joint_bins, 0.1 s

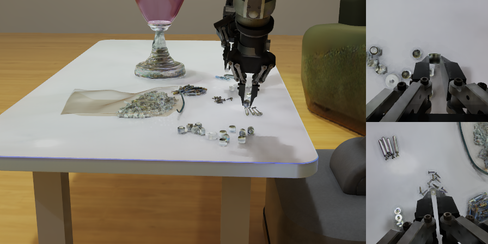R joints -73 53 1 103 -16 -15 -45, 265 -54 80, 14 60 -78, 99 -11 9, 8. L joints 39 -19 46 -103 -4 7 31, 228 245 69, 3 -40 -91, -100 5 -5, 14. Camera 286 1347 365, 6 -95 -30, -100 -7 0

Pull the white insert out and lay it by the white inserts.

130 123 129 128 126 116 122 0 129 126 130 130 130 134 127 0
